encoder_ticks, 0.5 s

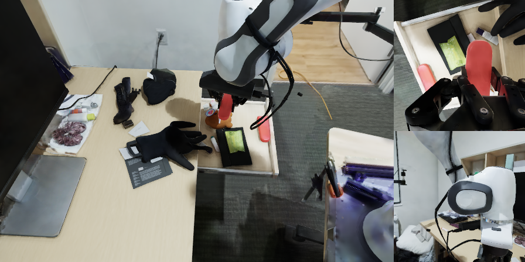R joints -24 20 -5 -132 3 153 60, 459 -264 122, 1 -1 -100, 100 -2 1, 39. Camera 371 316 723, 19 -59 -78, -95 -31 0
1774,2276,1991,547,2085,3792,2736,39

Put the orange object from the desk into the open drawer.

1600,2407,1992,700,2110,3760,2387,0
